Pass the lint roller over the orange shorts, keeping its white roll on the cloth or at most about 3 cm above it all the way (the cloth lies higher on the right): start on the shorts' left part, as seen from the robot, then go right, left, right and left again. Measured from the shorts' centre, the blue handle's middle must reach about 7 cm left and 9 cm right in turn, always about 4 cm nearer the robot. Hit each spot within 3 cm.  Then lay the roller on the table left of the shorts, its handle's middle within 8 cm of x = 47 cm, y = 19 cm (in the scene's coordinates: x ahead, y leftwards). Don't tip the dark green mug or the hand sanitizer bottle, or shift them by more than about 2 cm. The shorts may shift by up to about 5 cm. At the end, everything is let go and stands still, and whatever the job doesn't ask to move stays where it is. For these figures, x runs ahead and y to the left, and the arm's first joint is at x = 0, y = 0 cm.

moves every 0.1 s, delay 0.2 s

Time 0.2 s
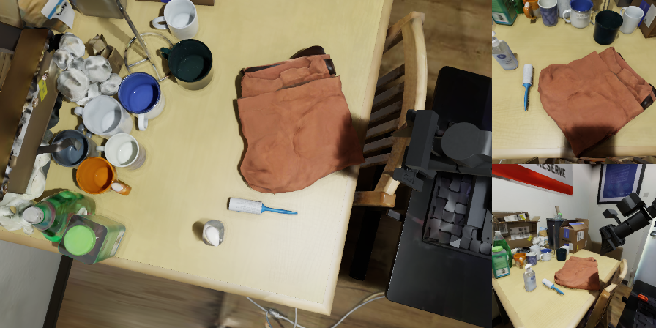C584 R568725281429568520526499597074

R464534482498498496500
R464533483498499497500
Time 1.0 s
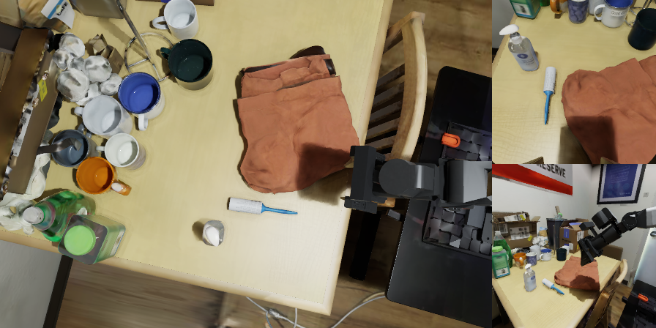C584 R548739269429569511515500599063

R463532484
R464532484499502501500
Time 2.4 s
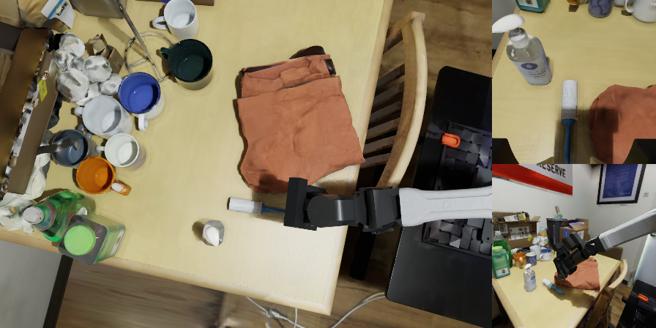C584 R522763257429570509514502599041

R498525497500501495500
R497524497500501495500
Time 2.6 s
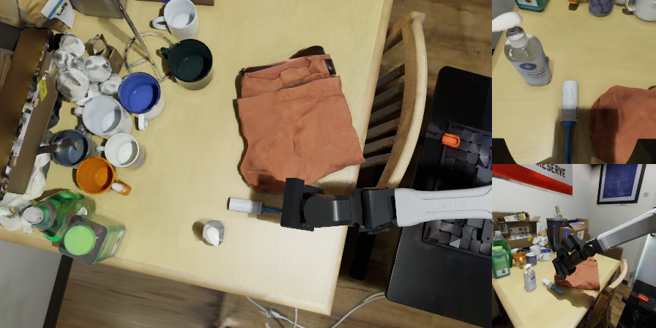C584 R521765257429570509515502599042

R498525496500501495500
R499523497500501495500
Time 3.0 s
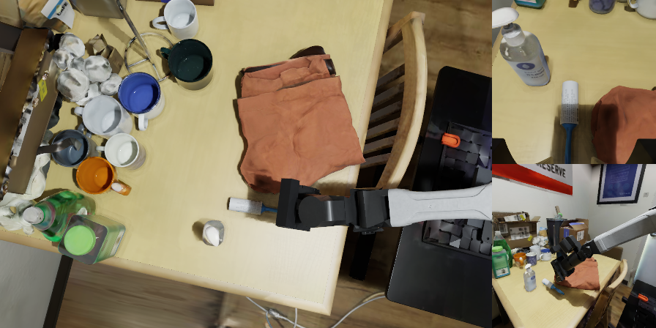C584 R520767257430571509515502599042

R503518497500501496500
R503518497500501496500
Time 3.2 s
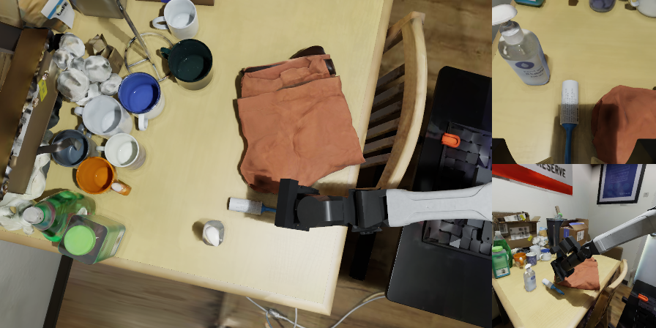C584 R520768257430571509515501599042

R503518497500501496500
R502517497500501496500
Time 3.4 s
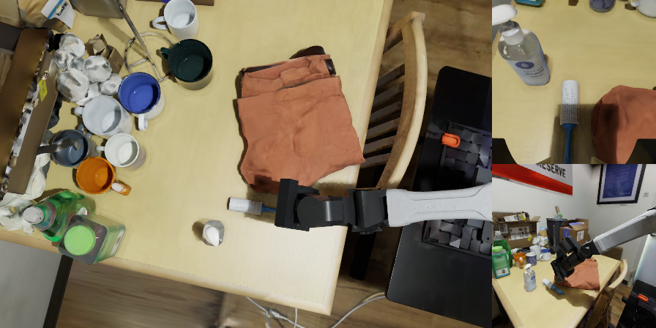C584 R520768257430571509515501599042

R502511498
R501504500
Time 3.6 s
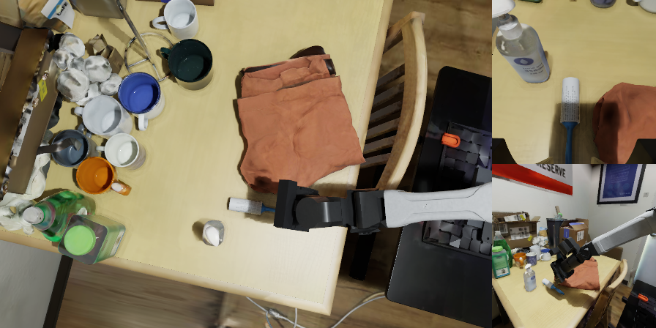C584 R520770257432572509515501599042

hold
R500498501
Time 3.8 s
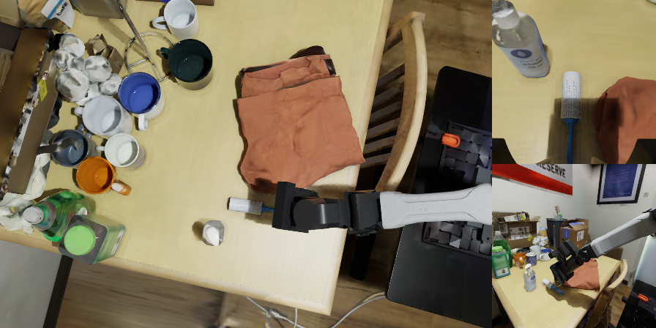C584 R520773256433574509515501599042

hold
hold
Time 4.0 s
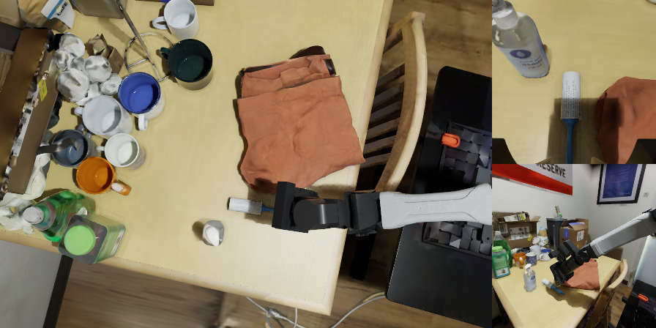C584 R520773256433574510516501599042

hold
R498510499500500498495
R496518498500500497495
R495525497501501496500
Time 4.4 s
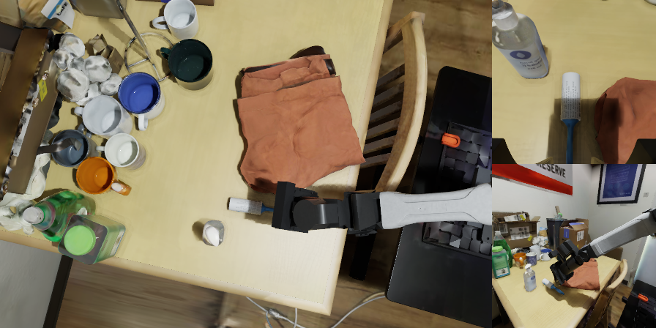C584 R520772256433573510516501599040

R498528497501501495500
R499525497500500495500
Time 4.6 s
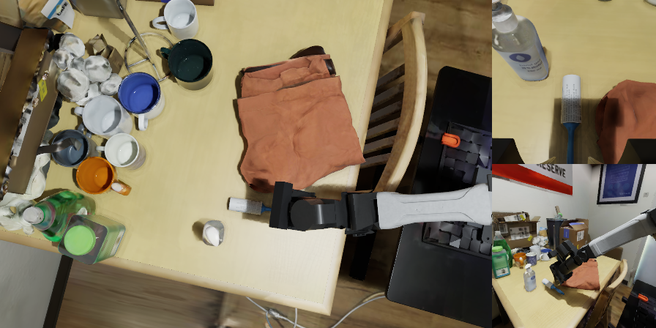C584 R519773256433573510516501599035

R498518498500500497500
R498513499
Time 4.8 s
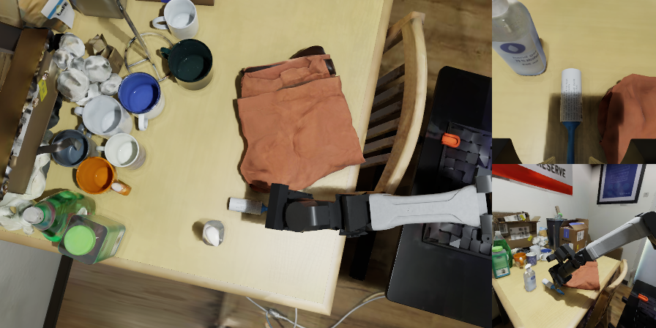C584 R519779256436576511516500599037

R499512500500500498500
R499513500
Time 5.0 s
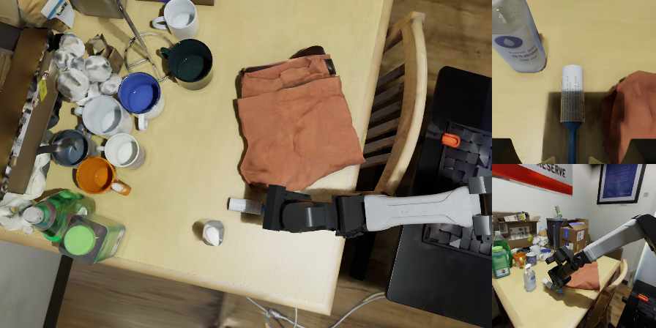C584 R518781256437577511516500599037

R498514500500500498500
R499513500
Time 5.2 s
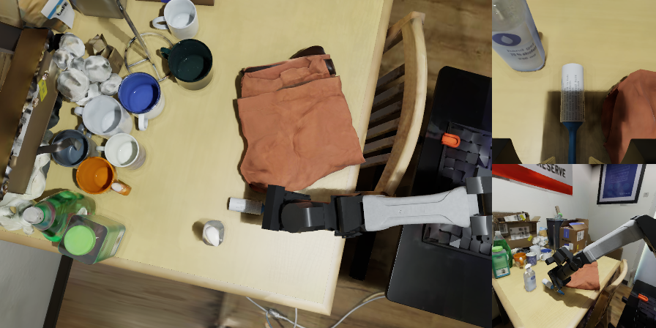C584 R518782256437577511516500599037

R499510499
R499507500
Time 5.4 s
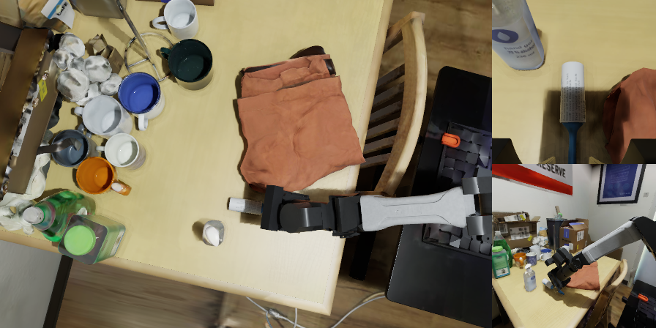C584 R518783256438578511516499599037

R499505500
R499504500
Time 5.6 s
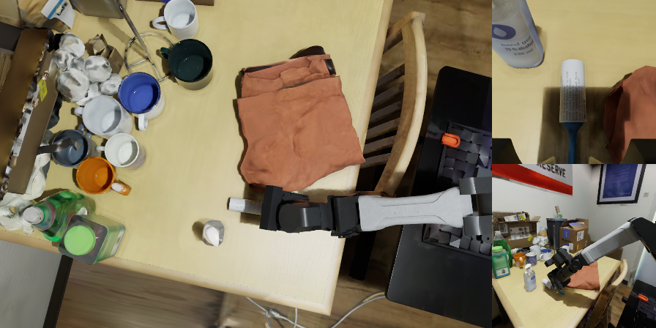C584 R518784256438578511517499599037

R499505500
R499505500
R499504500
R499502500
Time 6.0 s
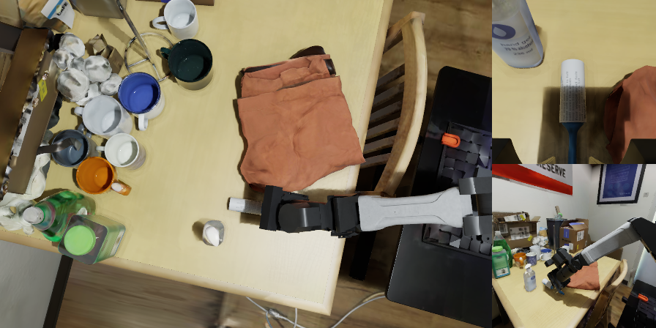C584 R518785256438578511517499599037

hold
hold
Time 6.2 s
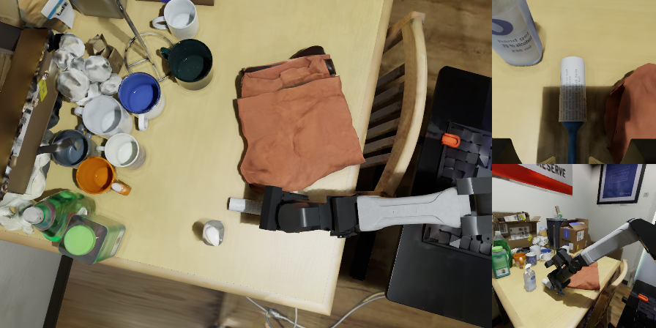C584 R518786256439578511517499599037

hold
hold
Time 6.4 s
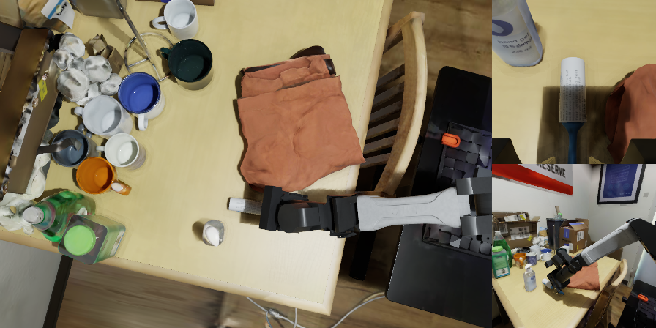C584 R518786256438578511517499599037

hold
hold
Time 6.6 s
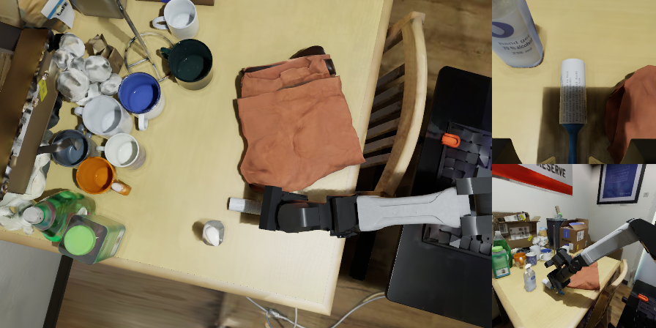C584 R517786256438578511517499599037

R501500500500500499464
R501500500500500499464
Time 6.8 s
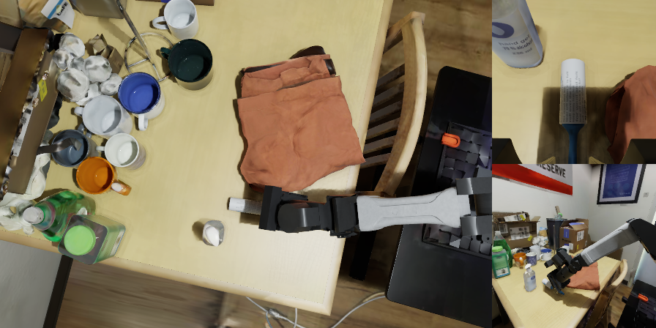C584 R517786256438578511517499599037

R501500500500500499479
R501500500500500499493
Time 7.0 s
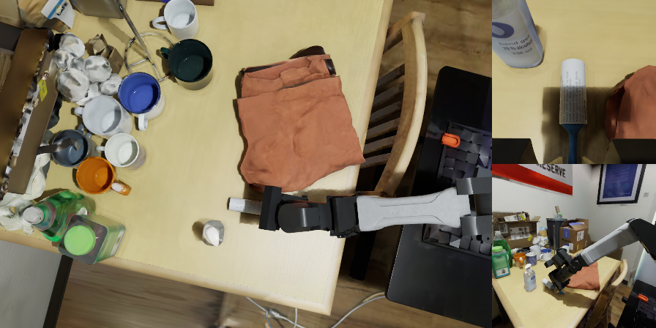C584 R517786256438578511517499599015

R501500500500500499493
R501501500500500499493
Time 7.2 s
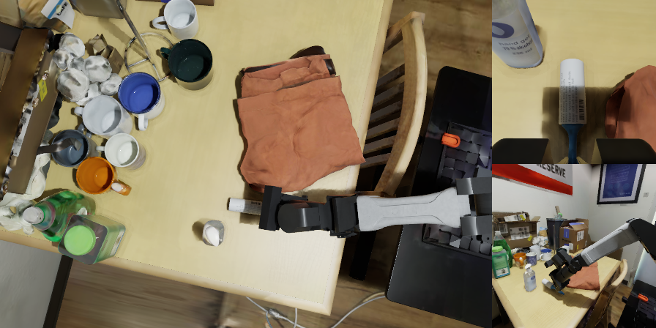C584 R517785256438578511517499599008

R505484503500500502493
R509467507500501504493
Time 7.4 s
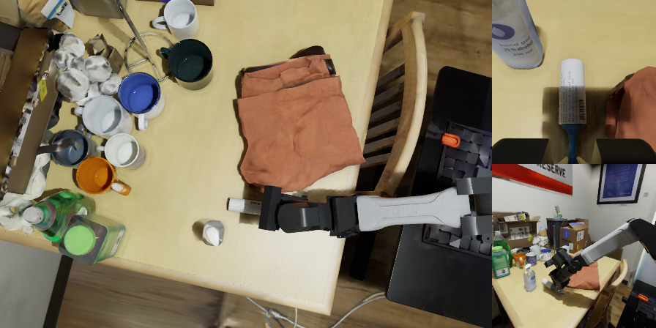C584 R517785255438578511517499599008

R514454513501498505493
R519441517501494505493
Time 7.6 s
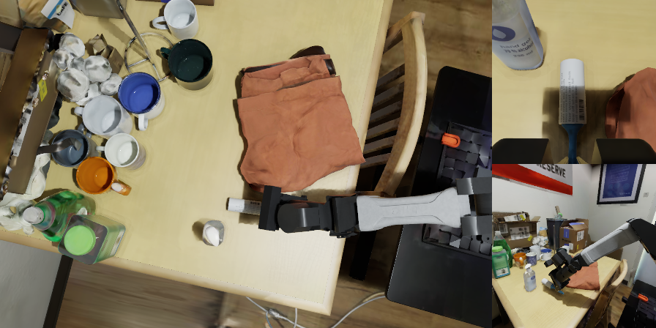C584 R517785255438577511517499599008

R521439521503487504493
R523446524504481501493
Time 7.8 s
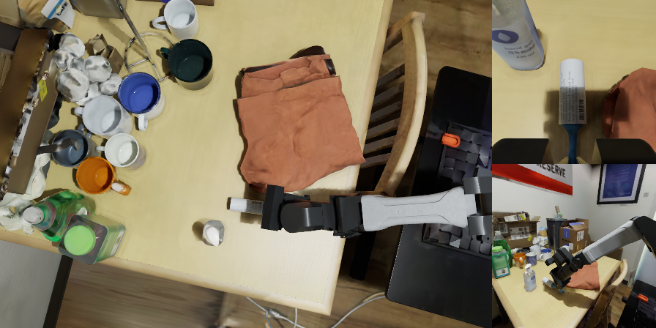C584 R518780256437577511516499599008

R529460523505478497493
R535472521505476494493
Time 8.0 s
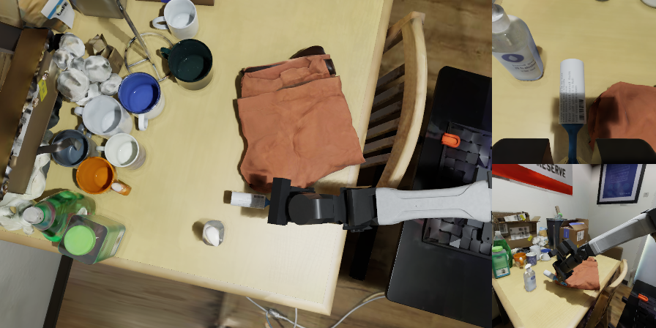C584 R519772259434574511515499599008

R538478520505475493493
R538478521504475493493
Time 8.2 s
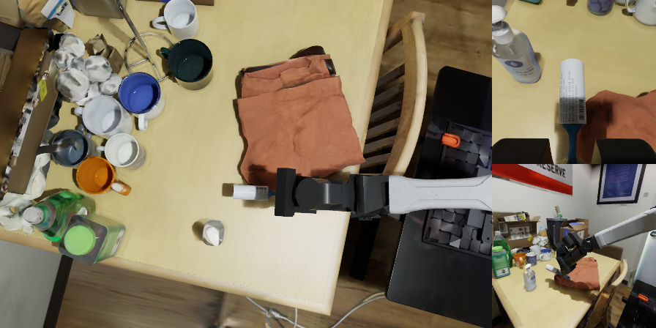C584 R521764265432573507506496600008

R538481524503476494493
R537485525502477494493
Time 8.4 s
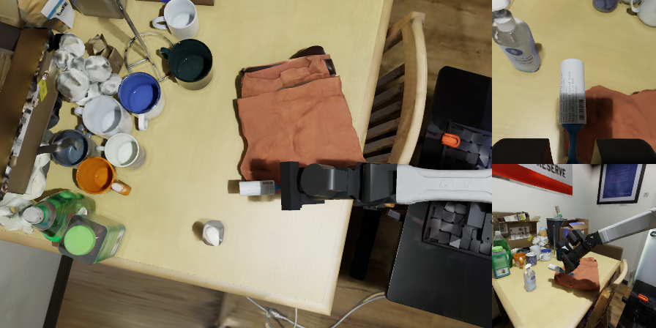C584 R524762268434575503498494600008

R534491526500477495493
R531495525499478495493
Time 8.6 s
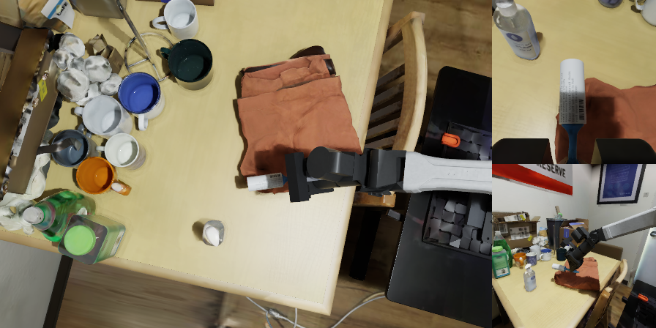C584 R529760275438578498487493599008

R522492513499482498493
R515496509498488499493
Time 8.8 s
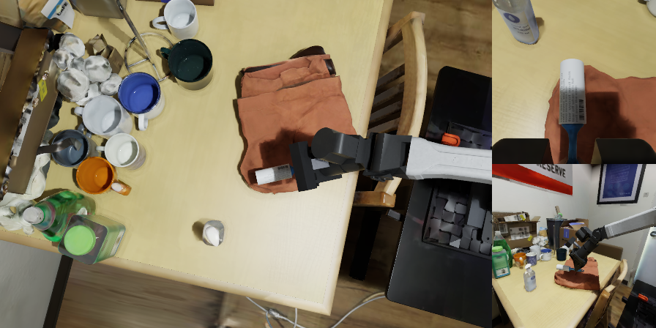C584 R534761281442581493480494598008

R509500508498492499493
R507503508498495499493
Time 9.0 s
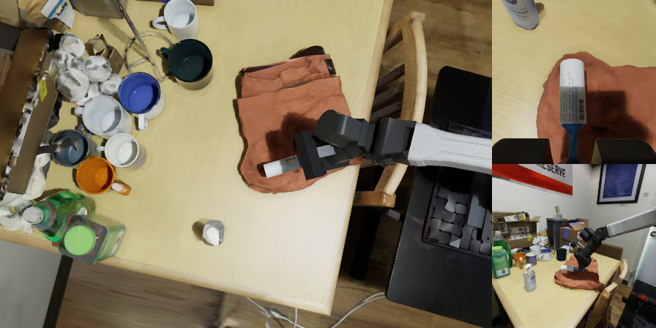C584 R538762285445583490475495597008

R505503506498496499493
R504508507498497498493
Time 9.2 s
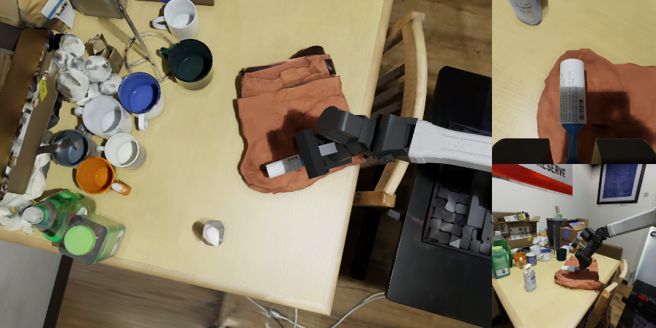C584 R539762286446583488472496596008

R503510504497497498493
R501510502497497498493
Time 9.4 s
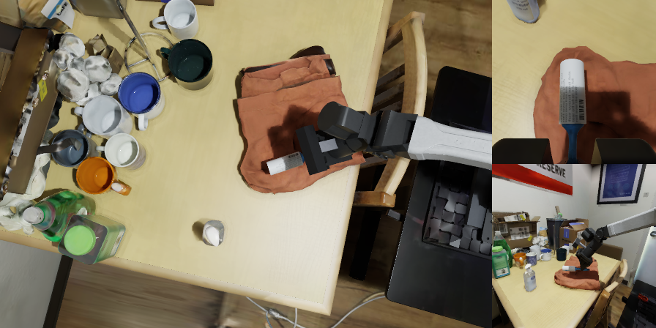C584 R539763288446583488472496596008

R501509502497498498493
R501507503498498499493
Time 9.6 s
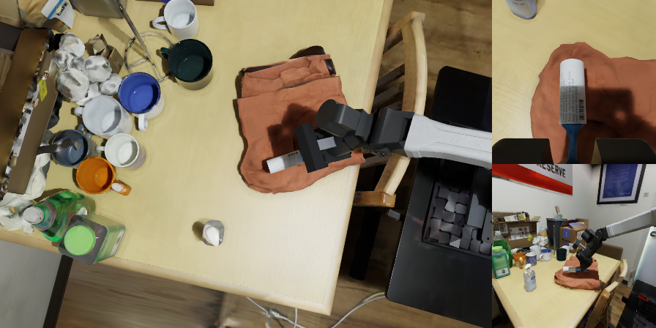C584 R539765288448584487472497596008

R501506503
R501506503498498499493
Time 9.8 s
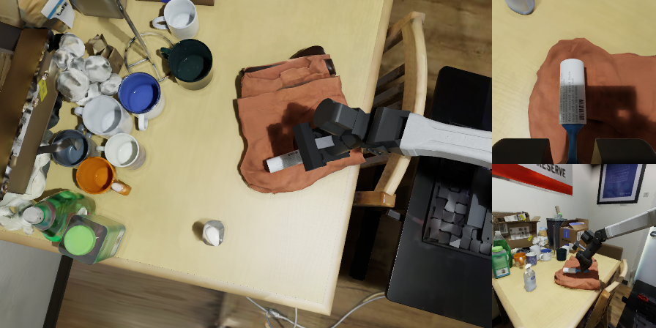C584 R539767289449585487473498596008

R500505503
R500503502
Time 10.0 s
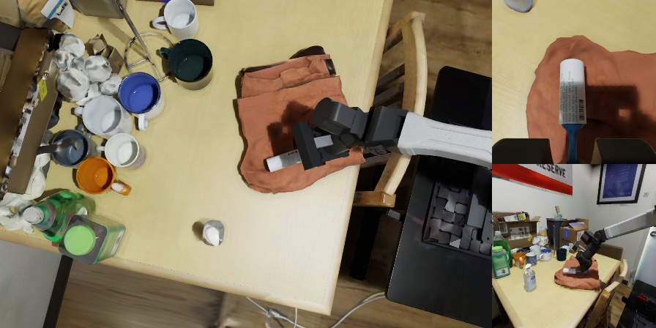C584 R540768290450585487473499596008

hold
R502499499498497501493
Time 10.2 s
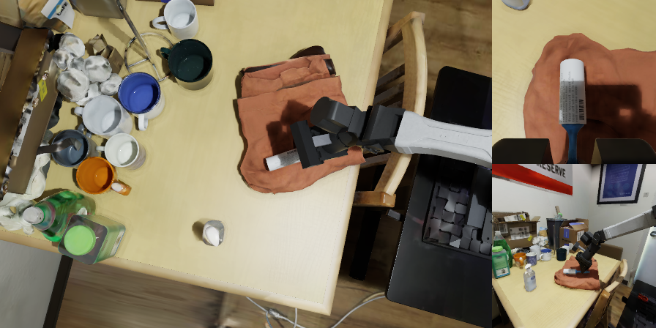C584 R539769290450586487473500596008

R501498499498497501493
R501498499498497501493
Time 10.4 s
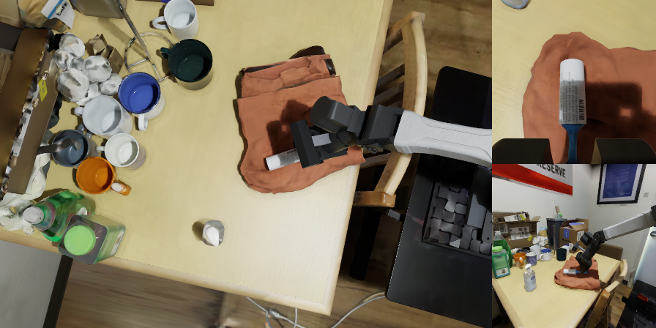C584 R539770290450586487474500596008

R502499499
R501499499
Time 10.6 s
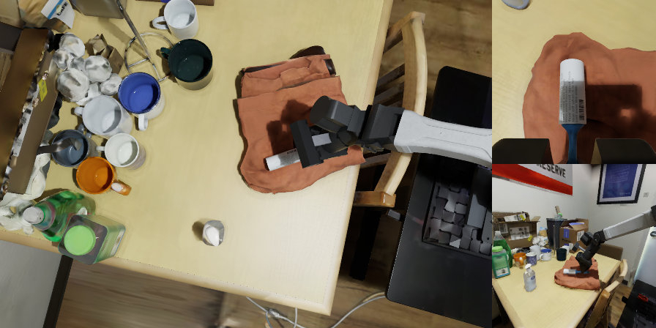C584 R539770290450585486473500596008

hold
hold
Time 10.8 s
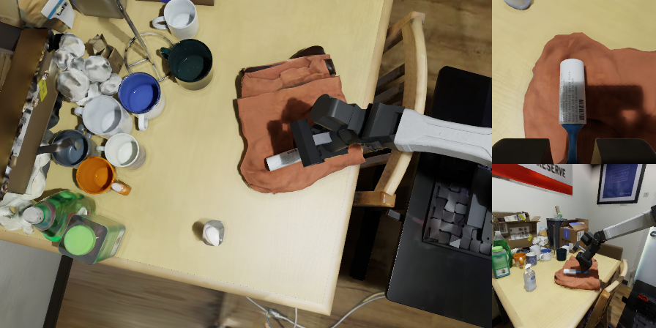C584 R539770290450585485472501596008

hold
hold
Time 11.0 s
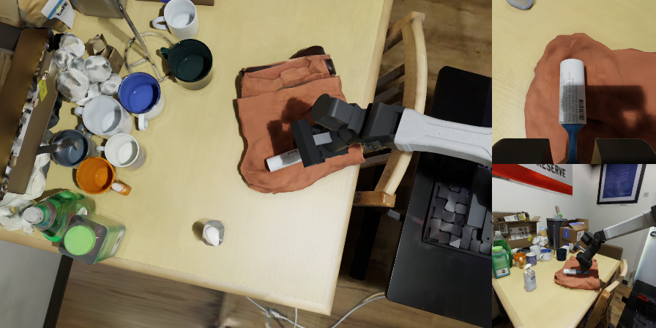C584 R539770290450585484471501596008

hold
R502498509501503500493
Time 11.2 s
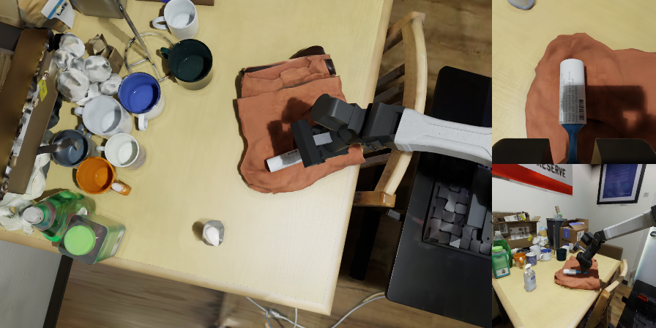C584 R540770290450585484471501596008

R505498518501505500493
R509497532501509500493
R512497541501511501493
R513496544501512501493
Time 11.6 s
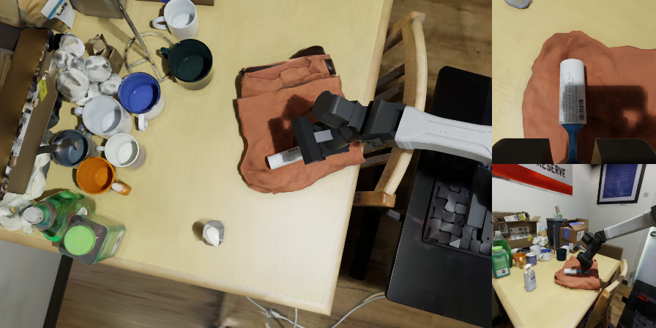C584 R540770291450585484472502596008

R513494543502512502493
R511491541502511502493
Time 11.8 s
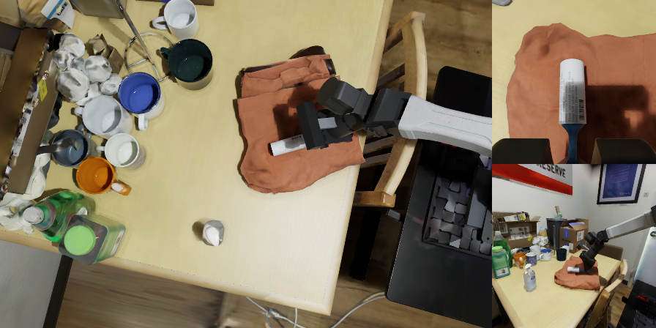C584 R542770298449585487478502597008

R510490541502510503493
R508485542503510504493
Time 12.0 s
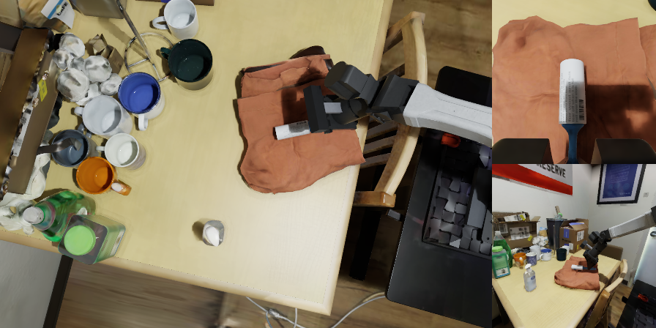C584 R545769305448585491485502599008

R508483542504510505493
R507483540504509505493
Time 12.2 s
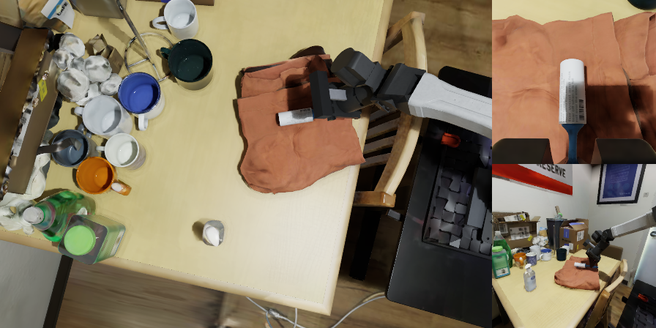C584 R547768312447585494490501600008

R507485534504508504493
R506486530504507503493
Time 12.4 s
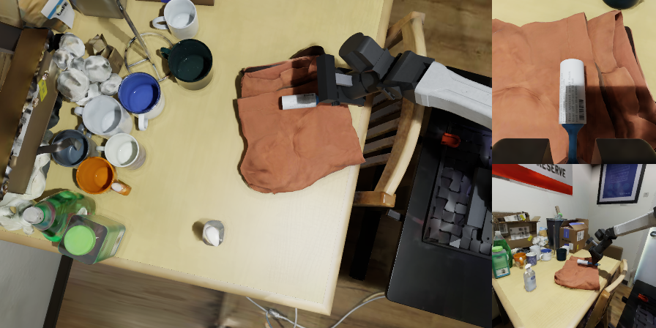C584 R549766319445584499496499600008

R503497508501503501493
R500507489499499498493
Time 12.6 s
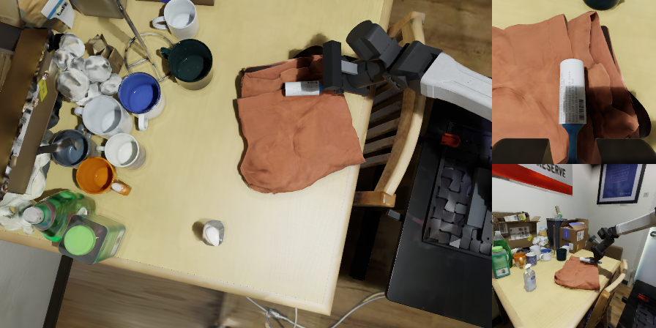C584 R551764325444582503501498600008

R496514471498495496493
R494519458497492495493
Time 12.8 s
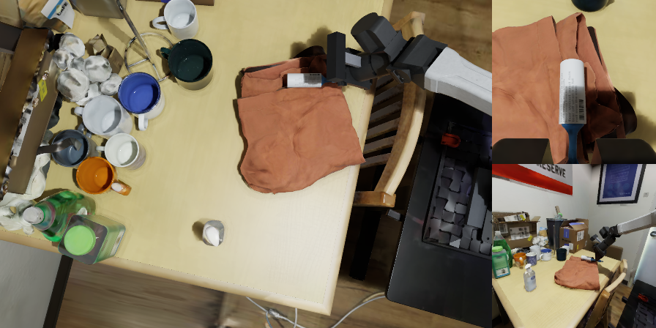C584 R552763329443582505505497600008

R494524451496490493493
R494522450497490494493
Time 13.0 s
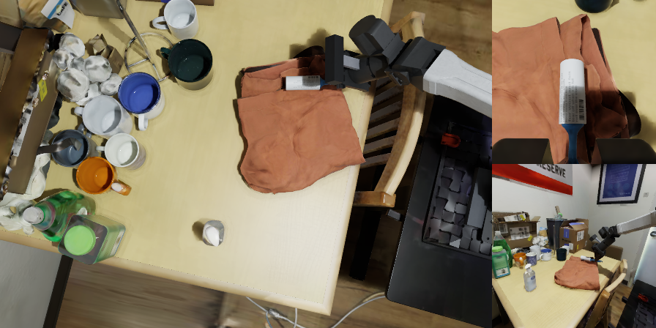C584 R551763326443582503502497600008

R494517453498490495493
R495517454498490495493
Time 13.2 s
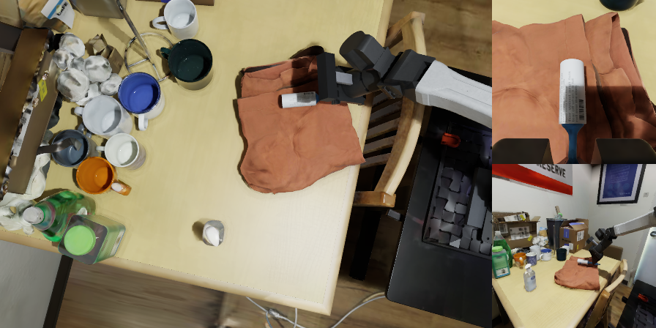C584 R548766318445583498495499600008

R493513454499490496493
R492511454499489497493
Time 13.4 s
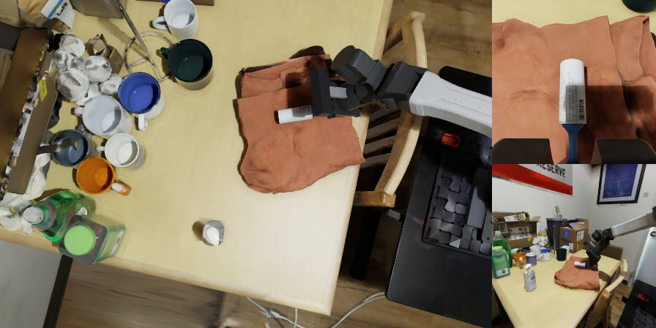C584 R546768311447584494489500599008

R493510453499489497493
R495510456499490497493
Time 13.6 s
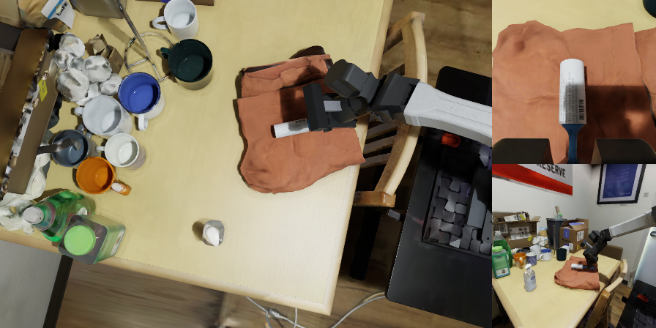C584 R544768306448585491485501599008

R497510458500491497493
R500506482500496498493
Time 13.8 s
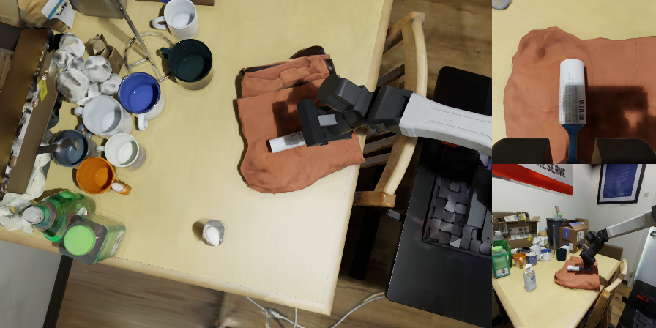C584 R541768297448585487477501597008

R503502504501502500493
R510502526501508500493
